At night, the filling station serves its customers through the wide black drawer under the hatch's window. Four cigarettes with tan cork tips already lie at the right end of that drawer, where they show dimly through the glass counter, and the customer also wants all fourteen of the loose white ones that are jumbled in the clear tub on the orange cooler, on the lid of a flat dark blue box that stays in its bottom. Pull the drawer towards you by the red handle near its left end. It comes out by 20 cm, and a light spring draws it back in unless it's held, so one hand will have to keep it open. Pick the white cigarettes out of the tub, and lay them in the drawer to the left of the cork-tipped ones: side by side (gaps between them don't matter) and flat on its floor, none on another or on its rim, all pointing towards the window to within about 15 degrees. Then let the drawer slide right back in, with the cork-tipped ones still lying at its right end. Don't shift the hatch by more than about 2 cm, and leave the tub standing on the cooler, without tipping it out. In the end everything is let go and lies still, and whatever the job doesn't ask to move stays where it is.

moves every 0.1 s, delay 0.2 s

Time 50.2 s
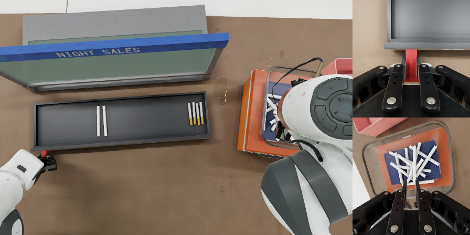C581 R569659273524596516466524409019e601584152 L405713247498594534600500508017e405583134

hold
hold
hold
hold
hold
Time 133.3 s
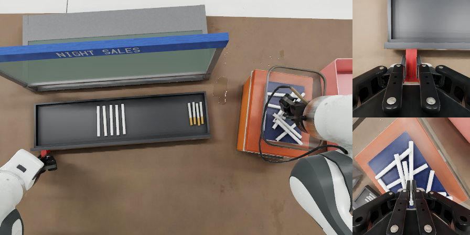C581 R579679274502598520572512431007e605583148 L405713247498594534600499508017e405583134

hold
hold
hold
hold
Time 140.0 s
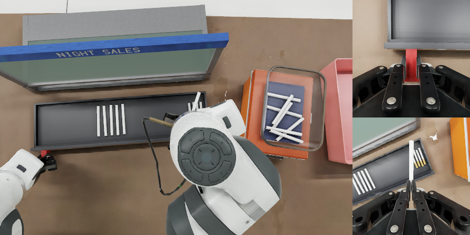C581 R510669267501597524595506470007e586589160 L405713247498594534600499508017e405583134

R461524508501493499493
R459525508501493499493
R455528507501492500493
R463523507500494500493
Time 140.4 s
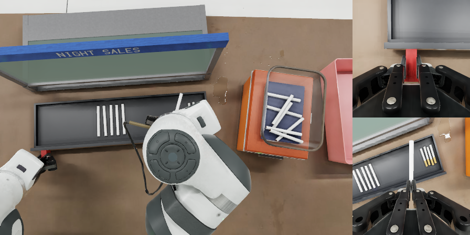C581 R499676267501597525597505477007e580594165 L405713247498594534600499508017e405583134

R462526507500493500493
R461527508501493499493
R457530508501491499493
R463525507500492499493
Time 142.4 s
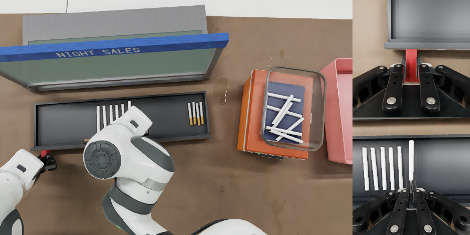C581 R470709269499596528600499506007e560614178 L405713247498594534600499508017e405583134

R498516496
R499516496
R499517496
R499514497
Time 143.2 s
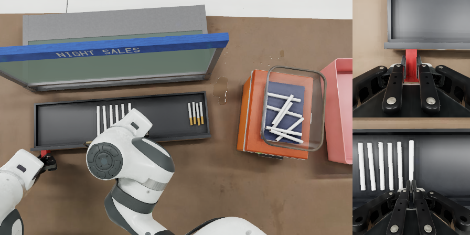C581 R470713268499596527600499507007e560615178 L405713247498594534600499508017e405583134

R499508499
R499507499
R500505499
R500502500
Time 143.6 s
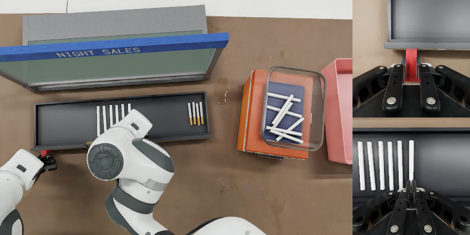C581 R469714267498596527600500507007e560615178 L405713247498594534600499508017e405583134

hold
hold
hold
R500499501500500500514
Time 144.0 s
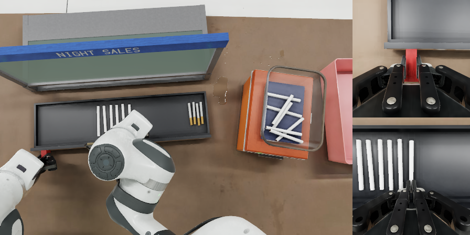C581 R469715267498596527600500507007e559616179 L405713247498594534600499508017e405583134

R500499501500500500507
R500499501500500500507
hold
hold
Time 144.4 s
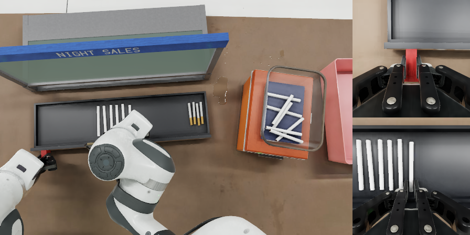C581 R469715267498596527600500507015e559616179 L405713247498594534600499508017e405583134

hold
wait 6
R501489500
R501478500
R505466500499493499500
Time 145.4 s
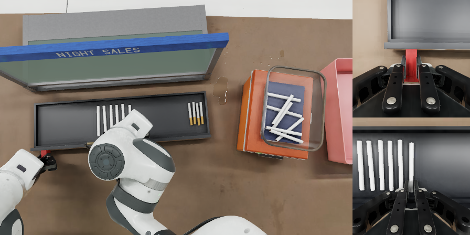C581 R469715268498596527600500507013e560615179 L405713247498594534600499508017e405583134

R511459498498487498500
R526451499497480497500
R539447500496477497500
R552447499495478497500
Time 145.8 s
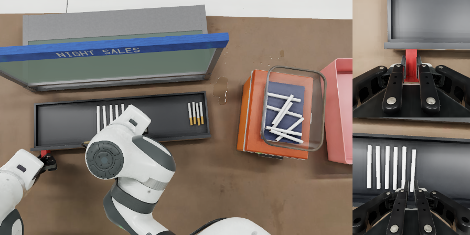C581 R471703271495596528598499521013e564611178 L405713247498594534600499508017e405583134

R560449495494480498500
R564451492494482499500
R565454490494483499500
R565456489494485499500
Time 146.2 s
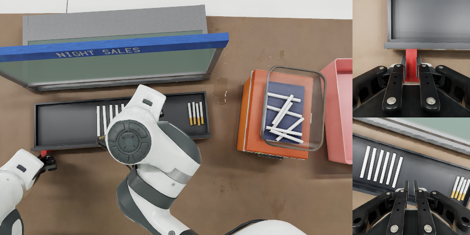C581 R486686276493596525591496541013e574603176 L405713247498594534600499508017e405583134

R564457489495485499500
R564459489495484500500
R564461490494482500500
R559468490494483500505
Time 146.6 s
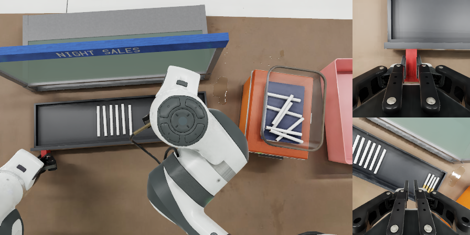C581 R503674279492597523584494554013e583596172 L405713247498594534600499508017e405583134

R552474490494484501505
R545479490495485501505
R529488488495489502500
R529489488495489502500
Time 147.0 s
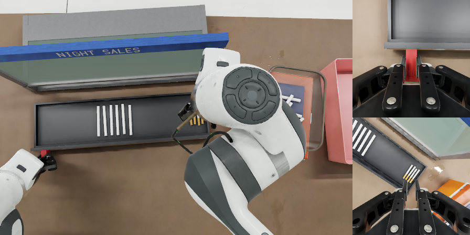C581 R522663281491598519573494568018e590591167 L405713247498594534600499508017e405583134

R532490489495488502500
R539487491495486502500
R531489491496490503500
R533490492496490503500
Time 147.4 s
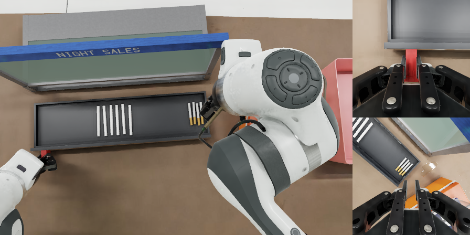C581 R532660283491598515564494577018e593590166 L405713247498594534600499508017e405583134

R535491492496488502500
R540492492495486502500
R530493492495489503500
R531494493496489504500
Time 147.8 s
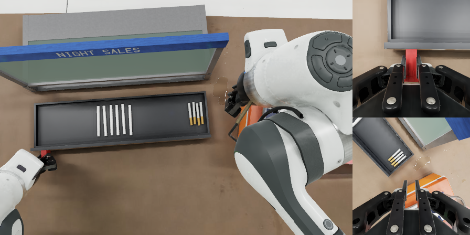C581 R542658284491599513555494583018e596589165 L405713247498594534600499508017e405583134

R532495494496488503500
R538496495496486503500
R528496494496489504500
R529497495496489504500
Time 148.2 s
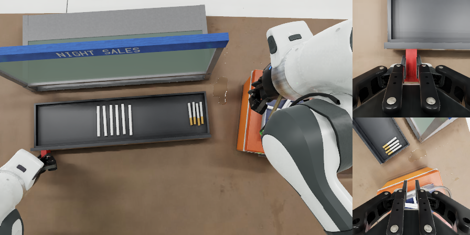C581 R554658285492599510545495589018e598589165 L405713247498594534600499508017e405583134

R527499495496489504500
R526500496496489504500
R523500496496490504500
R515499496497492505500
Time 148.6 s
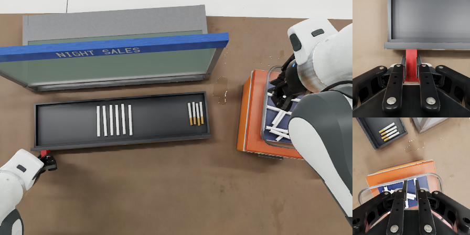C581 R565658287492599507535496594018e600589165 L405713247498594534600499508017e405583134

R509500496497493505500
R506501496497494505500
R505502496497495505500
R504502497497496505500
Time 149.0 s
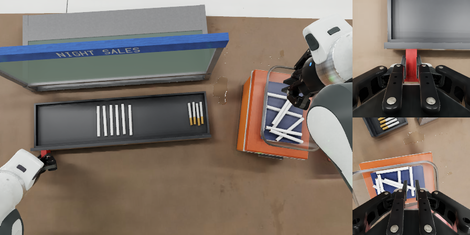C581 R572659287492600506527497596018e602589166 L405713247498594534600499508017e405583134

R503502497497496505500
R502503498497496505500
R502503498497496505500
R501504499497497505500
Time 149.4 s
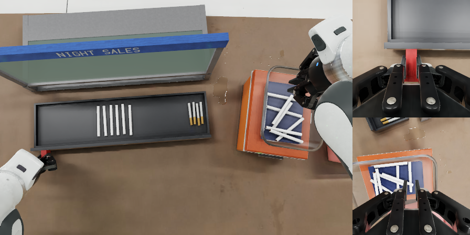C581 R575659287493600505524497597018e602589166 L405713247498594534600499508017e405583134

R498503498497498506500
R495503498497498506500
R494502498497499506500
R493501498497499505500
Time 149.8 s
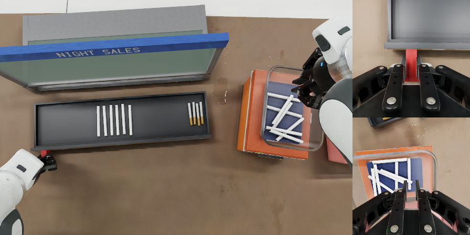C581 R577660287493600504522497597018e603589166 L405713247498594534600499508017e405583134

R493501498498499505500
R493501498498499505500
R494500499498499505500
R495500499498500503500
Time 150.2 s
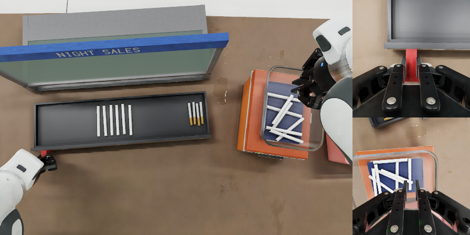C581 R577660287490599503522499598018e603589166 L405713247498594534600499508017e405583134

R496500500
R497500501
R497500500
hold
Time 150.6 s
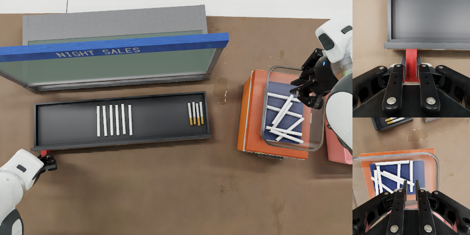C581 R576660287488599502521501598018e603589167 L405713247498594534600499508017e405583134

hold
hold
hold
hold
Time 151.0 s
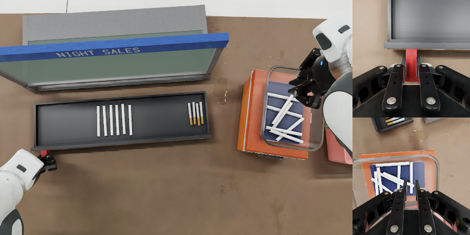C581 R575660287488599502521501598018e603590167 L405713247498594534600499508017e405583134

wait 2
R500514499
R500528499
R500539499501500500505
R500544500501500500505
R500540500501500500505
R500533499
R500520499
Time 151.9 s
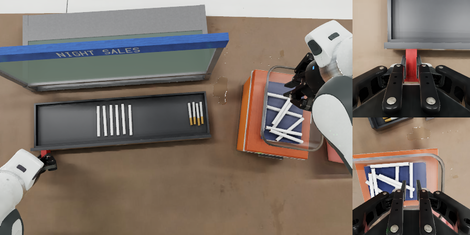C581 R576672287488599500522502597023e602590169 L405713247498594534600499508017e405583134

R499516499
R499514499
R498514499
R498513499
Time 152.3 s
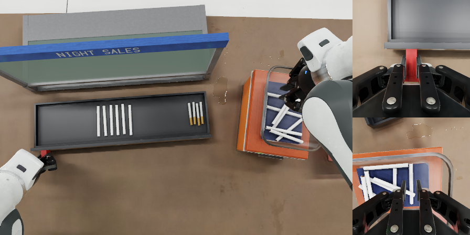C581 R576676287488599500523502597023e602591169 L405713247498594534600499508017e405583134

R498513500
R498513500
R498514500
R498513500
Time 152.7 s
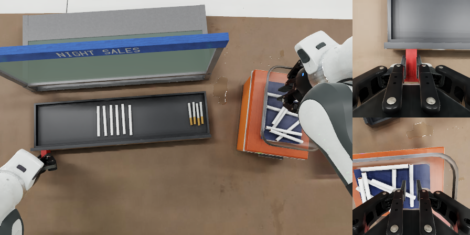C581 R575678287488599500523502597023e602591170 L405713247498594534600499508017e405583134

R498510500
R498507500
R498505500
R498505500
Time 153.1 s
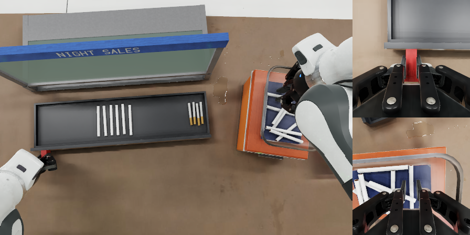C581 R575681287488599501523502597023e602591170 L405713247498594534600499508017e405583134

R499504499
R499503499
hold
R500501498
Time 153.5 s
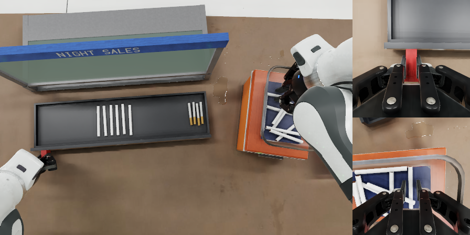C581 R575682287488599502522501598023e602591170 L405713247498594534600499508017e405583134

R500500497500500500476
R500500497500500500476
R500500497500500500477
R501501496500500500493
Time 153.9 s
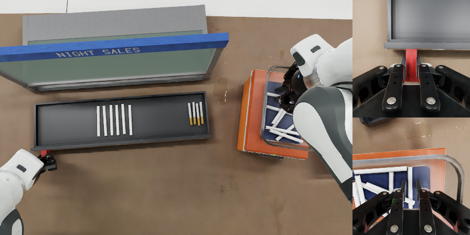C581 R575682288488599502522500598008e602591170 L405713247498594534600499508017e405583134

R501500496500500500493
R501500496499500500493
R501500497
R501500498
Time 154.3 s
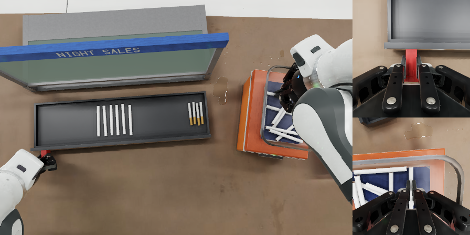C581 R575682287488599503522500598007e602591170 L405713247498594534600499508017e405583134

hold
hold
hold
hold
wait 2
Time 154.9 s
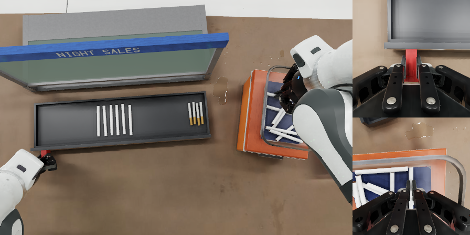C581 R575682287488599502522500598007e602591169 L405713247498594534600499508017e405583134

hold
R501492501
R501484501
R501475502
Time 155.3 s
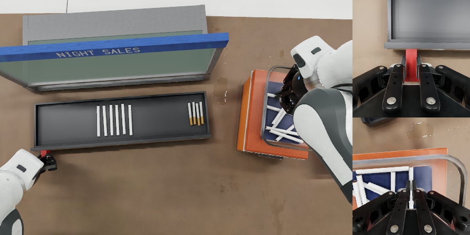C581 R575682286488599502522501598007e602590169 L405713247498594534600499508017e405583134

R500466505
R500457507
R499451508503500500493
R499444509503500500493
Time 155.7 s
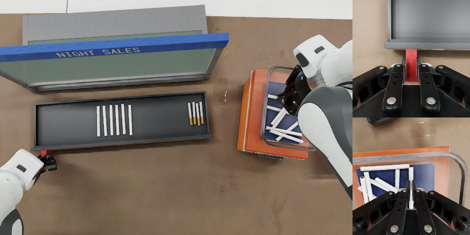C581 R575677285488599499521503598007e602590168 L405713247498594534600499508017e405583134

R499440509503501500493
R500453509503501500493
R500469510503501500493
R500484510503502500493
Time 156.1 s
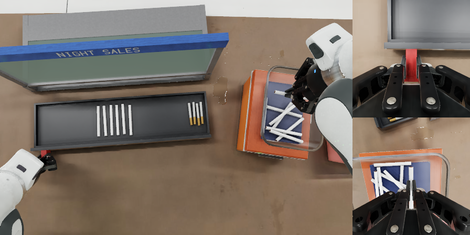C581 R575662284488599500520503598007e603589166 L405713247498594534600499508017e405583134

R500493510
R500494509
R499494509
R499494509
